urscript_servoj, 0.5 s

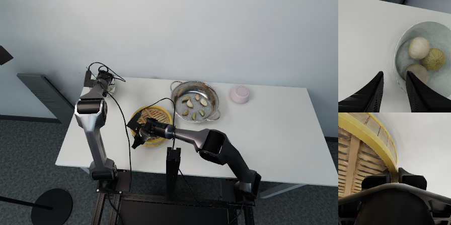R joints 68 129 -101 -2 45 9, 196 194 68, 14 34 -93, -89 46 4, 12. L joints 7 116 -82 28 46 -103, 442 445 94, 24 40 -88, 96 1 27, 29. Camera -188 26 981, 52 3 -86, 8 -100 1
servoj([1.1894, 2.2451, -1.7599, -0.0426, 0.7804, 0.1542]) # right
rq_move(224) # right
servoj([0.1253, 2.0256, -1.4378, 0.4809, 0.7944, -1.7949]) # left
rq_move(180) # left

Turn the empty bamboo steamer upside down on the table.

servoj([1.1895, 2.2544, -1.7422, -0.0749, 0.7239, 0.1302]) # right
rq_move(255) # right
servoj([0.1273, 2.0265, -1.4378, 0.4863, 0.7896, -1.7981]) # left
rq_move(179) # left
